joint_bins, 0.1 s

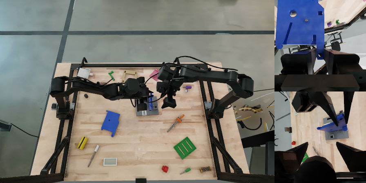R joints -19 90 70 -55 -27 -8, 32 -124 162, -35 37 -86, 92 -5 -40, 80. L joints 8 107 65 13 -5 15, 80 -64 158, 19 -86 -47, 96 7 26, 14. Camera -302 28 1027, 42 -1 -91, 0 -100 1

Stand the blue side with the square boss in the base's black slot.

128 128 128 128 128 128 255 130 129 128 128 132 125 0
